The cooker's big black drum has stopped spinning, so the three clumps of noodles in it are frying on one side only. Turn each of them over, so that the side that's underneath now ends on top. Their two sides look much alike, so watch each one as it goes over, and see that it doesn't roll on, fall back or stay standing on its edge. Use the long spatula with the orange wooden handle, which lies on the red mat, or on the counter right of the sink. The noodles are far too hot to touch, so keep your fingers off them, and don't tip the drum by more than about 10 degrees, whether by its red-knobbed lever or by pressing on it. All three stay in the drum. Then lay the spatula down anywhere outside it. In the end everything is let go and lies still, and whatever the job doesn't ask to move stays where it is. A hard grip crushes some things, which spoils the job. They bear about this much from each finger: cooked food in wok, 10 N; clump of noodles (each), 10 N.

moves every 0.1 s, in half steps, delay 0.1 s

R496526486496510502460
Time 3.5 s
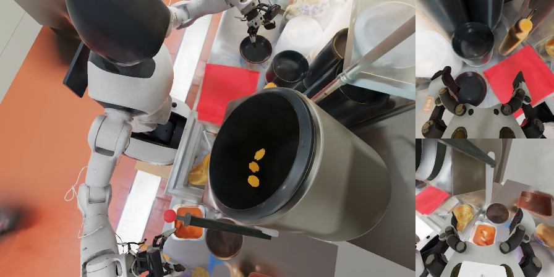C577 R480680194593528524524501403121e384703235 L570707420562558447434502425121e463709457

R492554471493522505460
R490558472495522504460
R489554474494520500460e480526534
R485558474492520501471e479526537
R478570472492520506486
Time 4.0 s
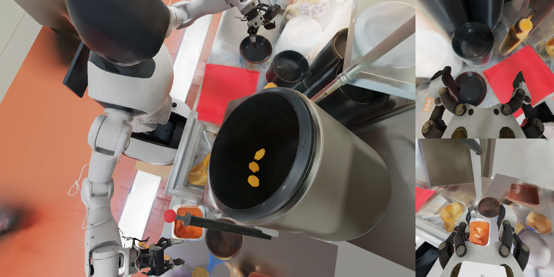C577 R478692187595531505507495400056e383710241 L570707420562558447434502425121e463709457

R487542484496512502500
R486536486496510500500
R480550478490514502500
R473560472492516501500
R485534485496510500500e488512524
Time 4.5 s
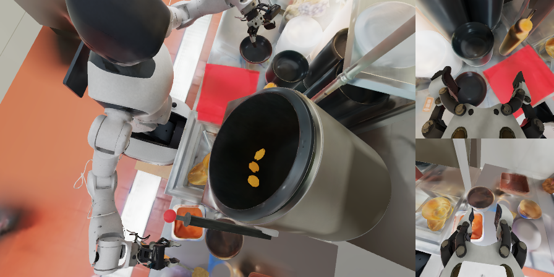C577 R472706180593535490494487401048e383717249 L570707420562558447434502425121e463709457

R480534484496510500500e482508525
R469554478491512504500
R464562476492514501500
R479536485497510499500e486508523
R476534484496510500500e477500523
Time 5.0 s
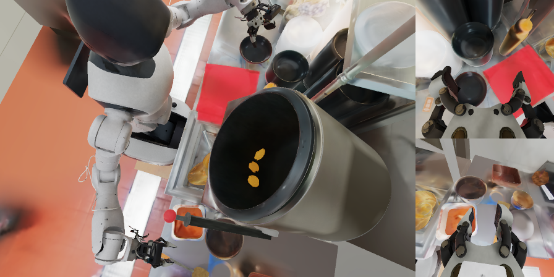C577 R466717175591534478484481403048e383723257 L570707420562558447434502425121e463709457

R466554482492510506500
R461564479493512503500
R474538485496508500500e478496520
R471540488496508502500e475494519
R463554485491510504500
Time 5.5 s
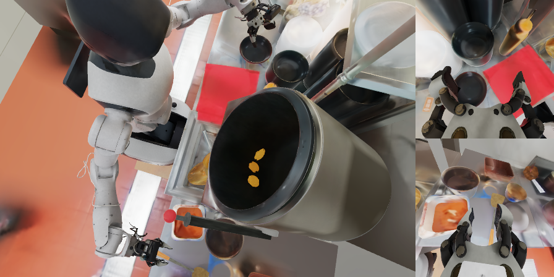C577 R459727170588533468476473407048e379724263 L570707420562558447434502425121e463709457

R456564484493512503500
R472538490496508500500e475492517
R471536488494508500500e460480513
R462556488492510506500
R458562487492512506500
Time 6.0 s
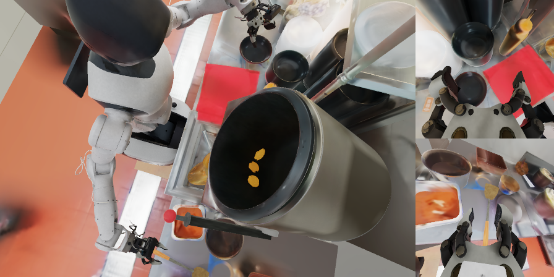C577 R450738166585532457468465412048e375723268 L570707420562558447434502425121e463709457

R471542493494508502500e464478508
R477536497496506502500e459470500
R478540500496502506500
R480538500497504503500
R483528496
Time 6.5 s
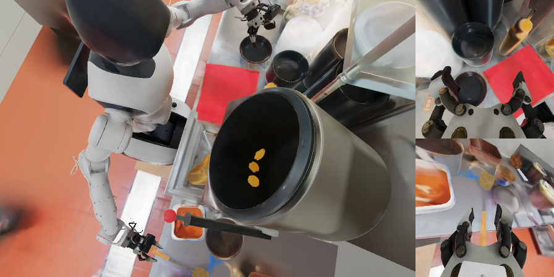C577 R443747164581530450463459417048e369720271 L570707420562558447434502425121e463709457

R485524500498504501500e485486500
R488518498e482484499
R492518501
R493514499498502501500
R490516498
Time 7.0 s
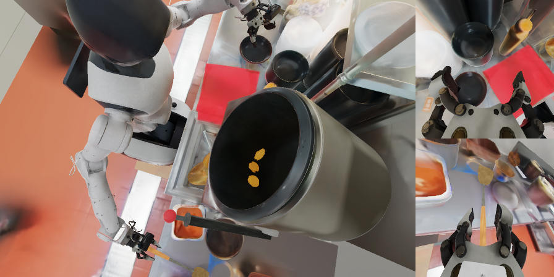C577 R440752163579529447461457418048e367718271 L570707420562558447434502425121e463709457

R492516501498502501500
R494512500
R498508501
R498504501
hold
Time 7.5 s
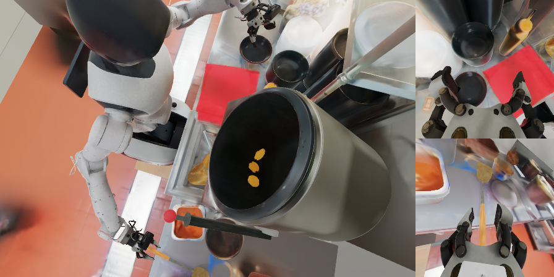C577 R439754163579529445460456419048e367719271 L570707420562558447434502425121e463709457

hold
hold
R505526487501500502488
R511548474501500502488
R511534480500500500493
R512526482
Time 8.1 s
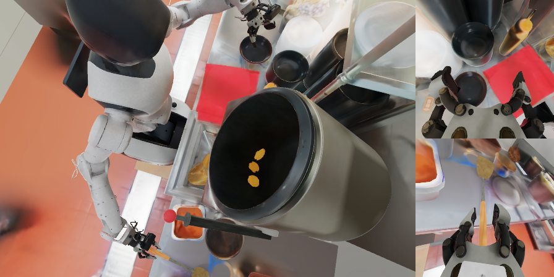C577 R440760160578530445461456419037e369719268 L570707420562558447434502425121e463709457

R511532480
R510534478
R509518485
R504514490
R501518493
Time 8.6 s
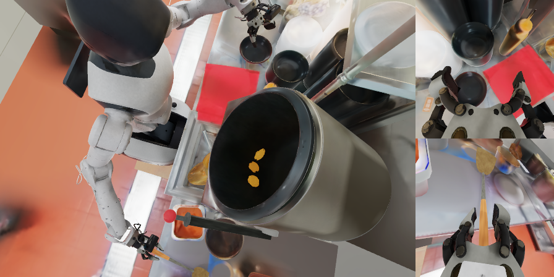C577 R441766156578530445461456419037e373720263 L570707420562558447434502425121e463709457

R499520492
R500514494
R501508493
R503510497
R501512497
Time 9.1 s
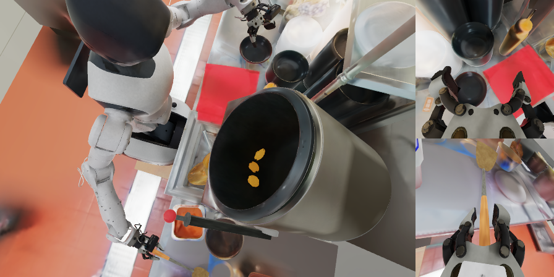C577 R441770155578529445460456420037e375720261 L570707420562558447434502425121e463709457

R500518500
R500518500
R499516503
R497516503
R496516506
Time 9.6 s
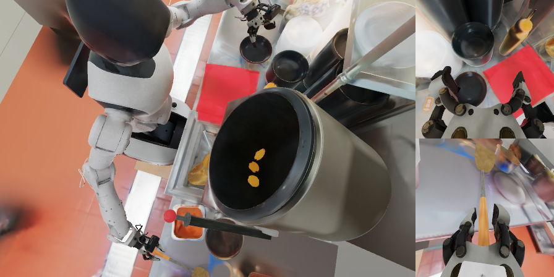C577 R442770154579527445460455420036e376720260 L570707420562558447434502425121e463709457

R496516506
R497516503
R497516503
R496516506
R496516506
R496516506
R495516504
R495516504
R496516506
R496516506
R495512504
R495508504
R496508506503500503464
R495508504503500503464
R498506501503500501477
R499506503503500501480
R499506503503500501480
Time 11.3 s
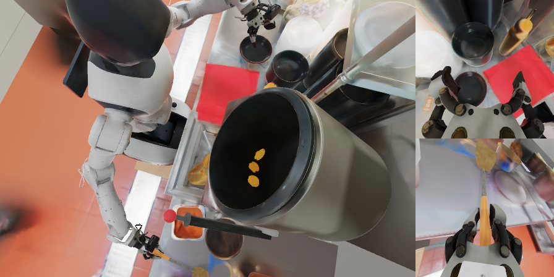C577 R441771155579529445460456420021e375720261 L570707420562558447434502425121e463709457

R499506503501500502480
R499506503
R499506503
R499506503
R499506503
R499506503
R499504503
R499504503
R498506501
R498506501
R498504501
R498504501
R498504501
R498504501
R498500501
R498494501
R498482501
R498470501
R501444497
R504420494
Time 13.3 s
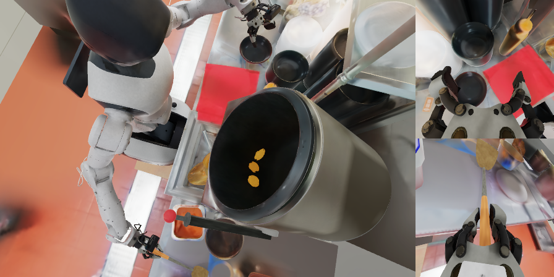C577 R441770156578533446462457418021e374720262 L570707420562558447434502425121e463709457

R505386491495500493490
R505370491495500493490
R478394500483496490490
R453428511470494486490e462476523
R440460512474498489490
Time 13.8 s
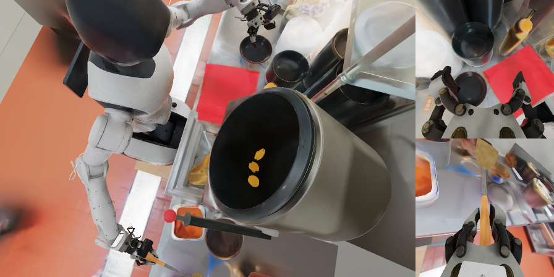C577 R438749157580526446462453420021e368717266 L570707420562558447434502425121e463709457

R451462527478492490490
R459452541480486489490
R457452548480486489490
R473462529486492493490
R486460534490488491490
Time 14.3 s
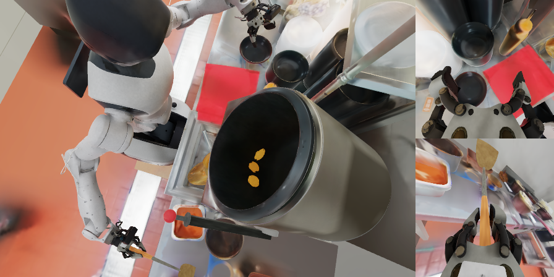C577 R426743166586512450465444425021e360712273 L570707420562558447434502425121e463709457

R493448551489482489490
R488446559487480490490
R491458541490486491490
R497444555493482488490
R505424585493472483490
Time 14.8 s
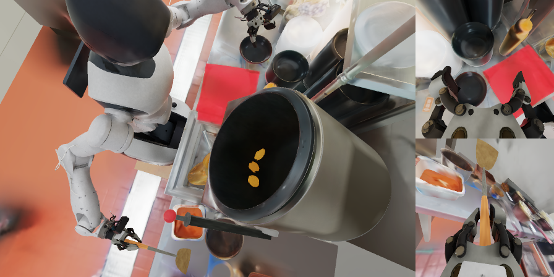C577 R424736178593504462472442424021e355707277 L570707420562558447434502425121e463709457

R515416598497468482490
R522418595500468480490e472458520
R536414591504468479490e475460513
R546420594507468480490
R554418592510470476490
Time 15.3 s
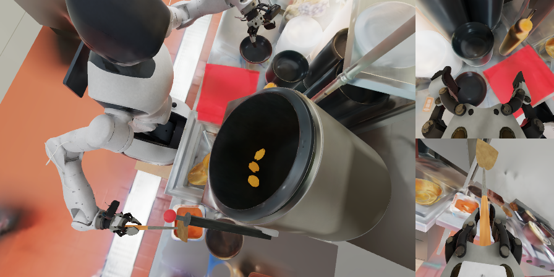C577 R429719201599490488485447416021e349699282 L570707420562558447434502425121e463709457

R559420588513470475490
R554430573510474478490e489476494
R549442560508480482490e488472486
R547450556509482485490
R534460540505486487490
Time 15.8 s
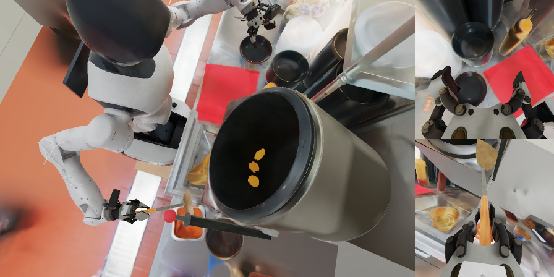C577 R442705219597476506495459409021e347695283 L570707420562558447434502425121e463709457

R533458538505486487490
R542450543508486484490e497484477
R549444551509484481490e497484471
R536462539506486489490
R548450547509484485490
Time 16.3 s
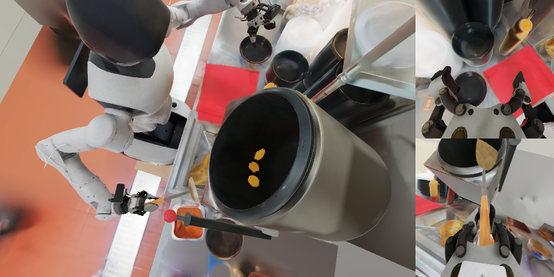C577 R452698229593466513501467406021e347693280 L570707420562558447434502425121e463709457

R567432563515480479490
R582416576515476474490
R579414571513478475490e524526449
R578412567512480476490e530528442
R579412565510482478490
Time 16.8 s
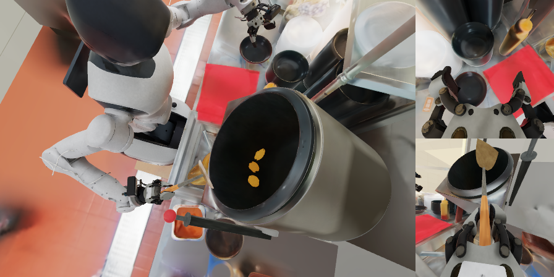C577 R470684243585451520511479403021e351698272 L570707420562558447434502425121e463709457

R577406561509482481490
R577402559508482482490
R574398553505484485490
R574396552505486487490
R571394551502486490490e589516413
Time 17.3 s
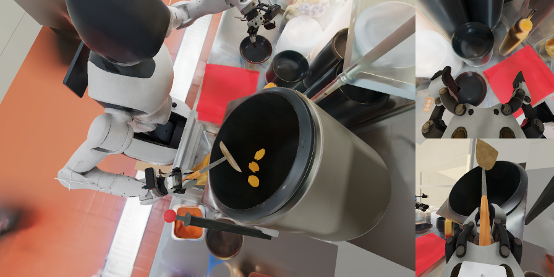C577 R491665255578441524520487403021e364705254 L570707420562558447434502425121e463709457

R569394551501486493490e597502410
R565388547500488494490
R562388550497488497490
R558388550493488503490
R556388550490490506490
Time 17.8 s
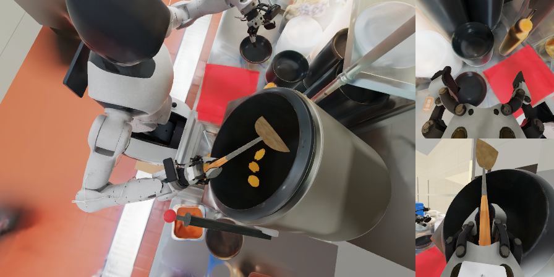C577 R511643264576442528529491405021e386699233 L570707420562558447434502425121e463709457

R548382552488492507490
R542382554484492509490
R531380554478496514490e608486483
R539380562471500523490e668590503
R527364569472498531490e713628506
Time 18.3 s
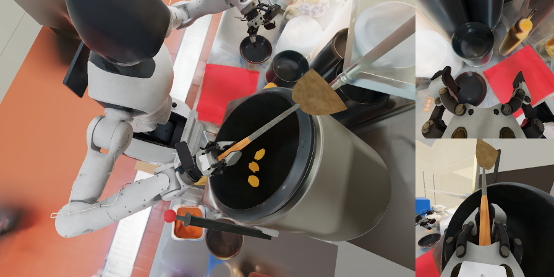C577 R521622272580452537534487407021e398663219 L570707420562558447434502425121e463709457

R513348583470498537490e756616512
R499372576477496529490e746632512
R476386582475494532490e751618514
R458404581471494534490e756600521
R442436568470492526490e739598522
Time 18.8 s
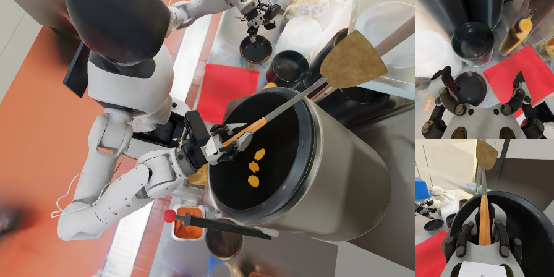C577 R524606281589482541537479410021e406653219 L570707420562558447434502425121e463709457

R443476550472492520490e727604520
R446510536474492522490e719614515
R443524535474490522490e715614512
R461512525485494511490e716620507
R462514523490492508490e710622503
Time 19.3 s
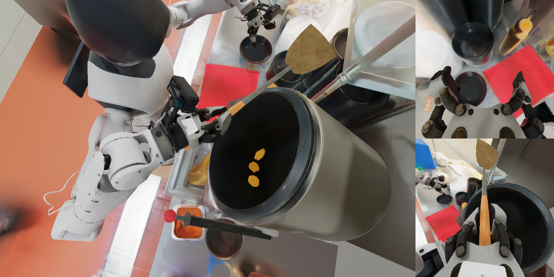C577 R512608289587515547549469419021e408645221 L570707420562558447434502425121e463709457

R452534525490488517490e701620498
R451534523489488515490e694616497
R447528518493488514490e683612493
R437530520494486516490e674608490
R432528520494486516490e664602488
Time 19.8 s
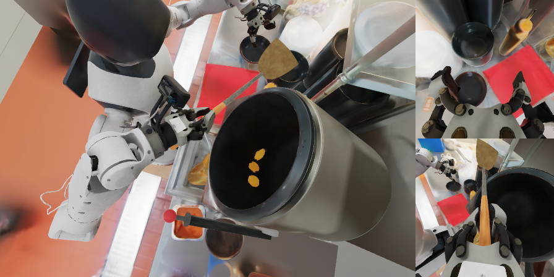C577 R501618292579533552561471426021e405646221 L570707420562558447434502425121e463709457

R455514517497492508490e664594488
R451496512496496506490e662578489
R432490509494498511490e658562490
R425482507493498509490e656550489
R446474495485512506490e621512493
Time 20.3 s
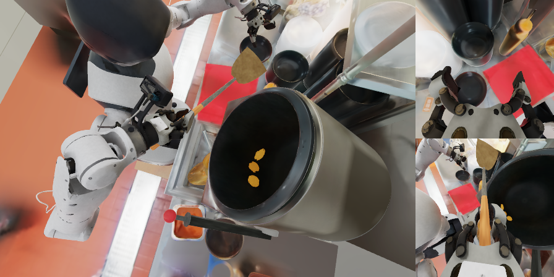C577 R486622292570547554568477431021e402646221 L570707420562558447434502425121e463709457

R466466482479524507490e585476501
R483468475479528507490e547456509
R491476469482530508490e507448521
R497488467483530511490e463440537
R499494466484528513490
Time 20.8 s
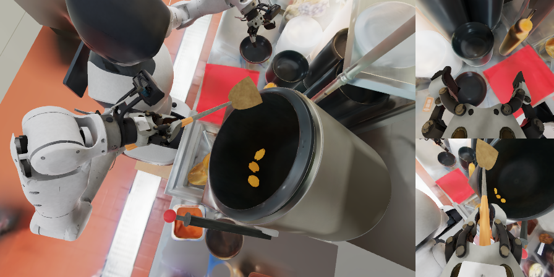C577 R480618283574562528553472420021e400635226 L570707420562558447434502425121e463709457

R500504459484530518490
R503510460484530520490
R509522464484528524490
R511532469486524528490
R514540477486518530490
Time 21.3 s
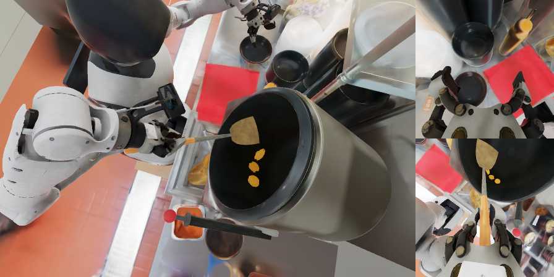C577 R481623272563578502539471413021e388619241 L570707420562558447434502425121e463709457

R515542485489512526490
R512534493491508521490
R511530500494504518490e508464551
R510526504497504514490
R509522505498502510490
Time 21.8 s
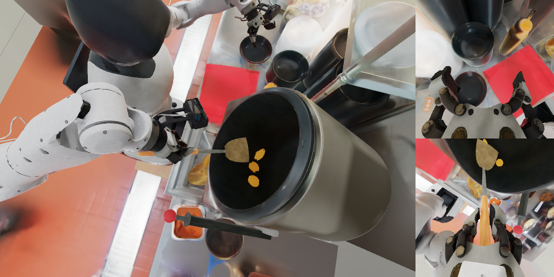C577 R484632268545589492538473412021e388608256 L570707420562558447434502425121e463709457

R508518508498500510490
R506516508499500507490e503478544
R508514508499500507490e499476550
R503512503496502506490
R507512506498502505490
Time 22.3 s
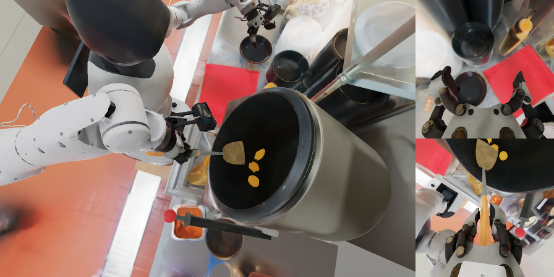C577 R485636268537592490539475412021e390603263 L570707420562558447434502425121e463709457

R506510508
R503506507e500488530
R501502508e495490530
R500498506
R501500508
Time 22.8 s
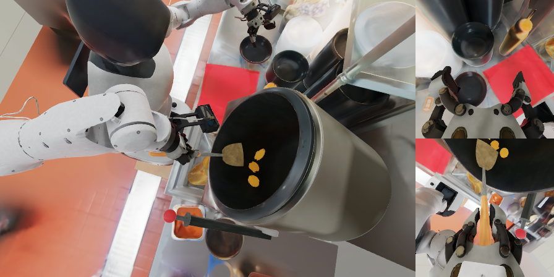C577 R485637268535593489539475411021e391601267 L570707420562558447434502425121e463709457

R501500508
R501500508
R500498506
hold
hold
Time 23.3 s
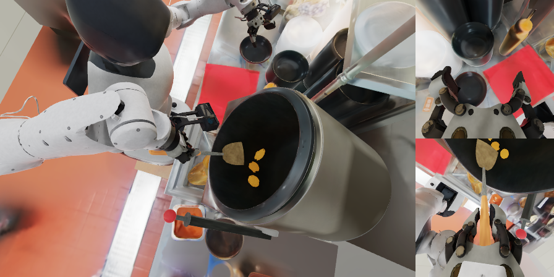C577 R486637269535593489539475411021e391601267 L570707420562558447434502425121e463709457

hold
R516510513509512505490
R532520525518524506490
R541526526520528507490
R540524524520528507490e545480535
R540524524520528507490e547482535
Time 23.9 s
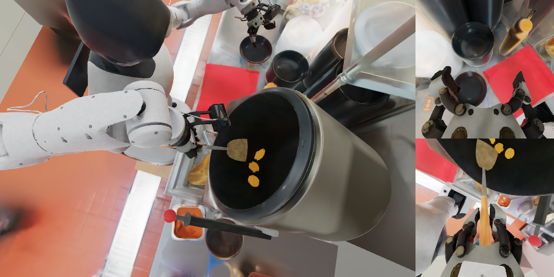C577 R491641275531595496525488404021e398598270 L570707420562558447434502425121e463709457

R540524522520530507490
R540526524520530507490
R542526523520528507490
R540526524520528507490
R540526524522528506490
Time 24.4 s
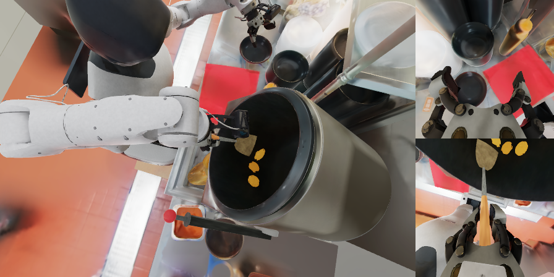C577 R501647283527596507499508400021e409596276 L570707420562558447434502425121e463709457

R536530519511518511490
R529534512502506514490
R516526508500500511490
R514520498
R515518494499498503490
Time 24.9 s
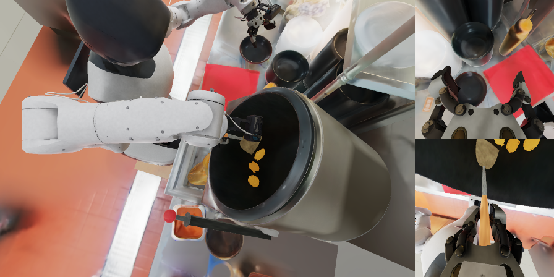C577 R508653287521597511488514402021e419595277 L570707420562558447434502425121e463709457

R516518491
R513514490
R511512491
R511510491498498501490
R511510491
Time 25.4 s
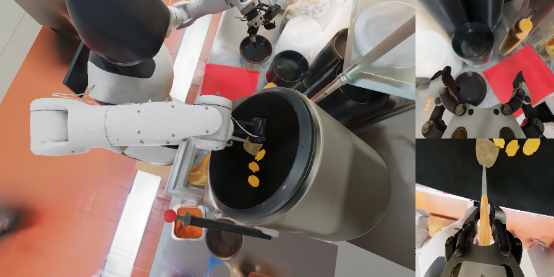C577 R512656286520597511489513401021e422596276 L570707420562558447434502425121e463709457

R511510491
R510508492
R506506493
R502504495
R500502496
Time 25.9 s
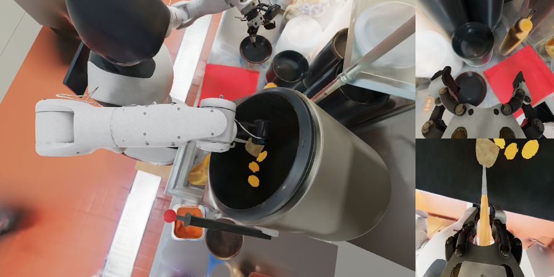C577 R514657285520597510490513401021e425596276 L570707420562558447434502425121e463709457

R500502496
R500502496
R500502496
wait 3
R515496489502498504490
R530494479501496508490
R530498474499496503490
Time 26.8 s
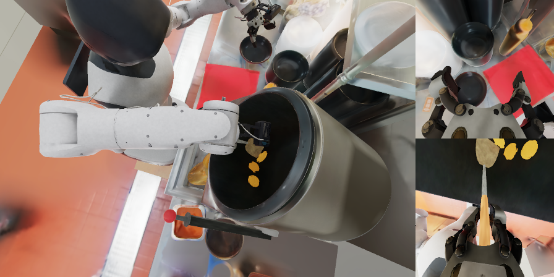C577 R515657283518598511491513401021e427597275 L570707420562558447434502425121e463709457

R521502478498494496490
R512506478497492493490
R511512474496492491490
R508520477494490492490
R507520480494490490490
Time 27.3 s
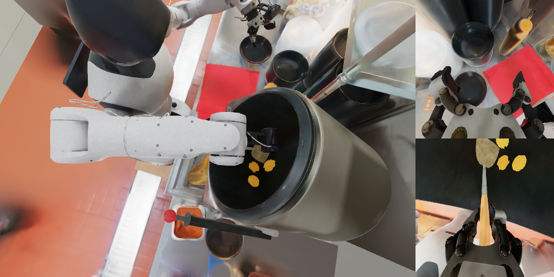C577 R520659277521597509498509400021e430598273 L570707420562558447434502425121e463709457

R505516481495490489490
R505510481496492491490
R471480497491494499490
R438454513486496508490
R429436521484496509490
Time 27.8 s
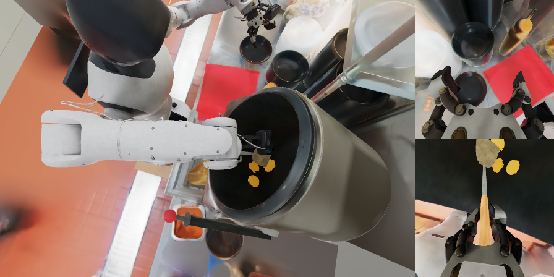C577 R517660273524597504506503400021e426598272 L570707420562558447434502425121e463709457

R429436523483496507490
R446456521489498505490
R464476517493498503490
R473490513494498502490
R479492511
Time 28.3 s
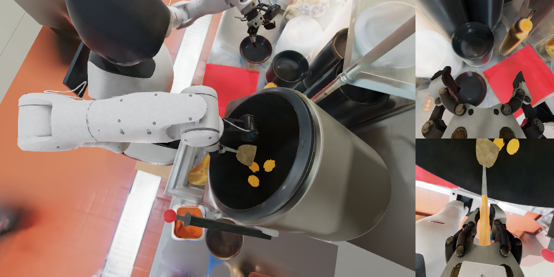C577 R503649277517598495508493401021e416595279 L570707420562558447434502425121e463709457

R482492510496500502490e484496524
R484492509e487496527
R484494504496500502490
R484494504
R485496506496500502490
